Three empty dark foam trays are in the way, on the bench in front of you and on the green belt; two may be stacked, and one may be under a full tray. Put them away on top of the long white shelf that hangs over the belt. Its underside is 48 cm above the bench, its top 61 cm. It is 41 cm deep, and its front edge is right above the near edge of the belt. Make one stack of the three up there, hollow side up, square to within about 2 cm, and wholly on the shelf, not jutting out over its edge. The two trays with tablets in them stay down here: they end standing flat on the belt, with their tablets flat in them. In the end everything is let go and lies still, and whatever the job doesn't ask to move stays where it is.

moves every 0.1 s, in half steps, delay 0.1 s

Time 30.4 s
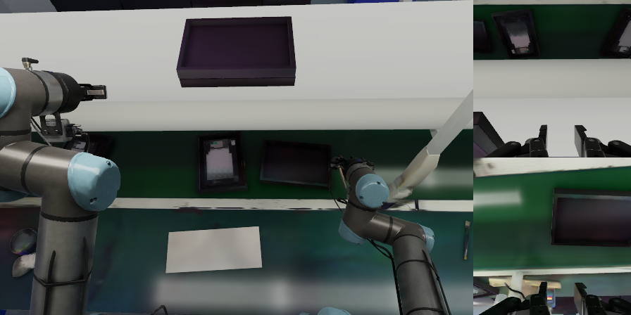C558 R585736395508567574401500511034 L414626375502571570400500503034

R516708625 L487498482
R516680611502504500500 L495498491
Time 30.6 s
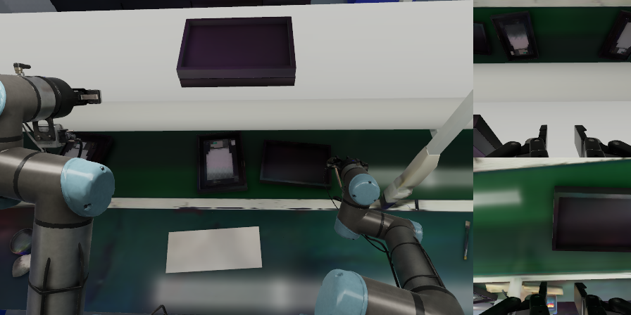C558 R586749403509566574401500512034 L412626373502571570400500503034

R514656595 L497498494
R510610565
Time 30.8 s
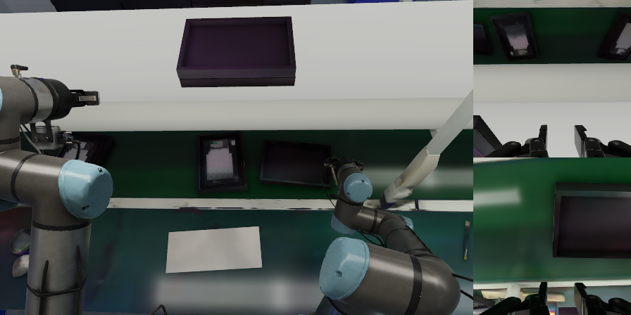C558 R587760410509566574401500512034 L411626372502571570400500503034

R506570542
R503538524
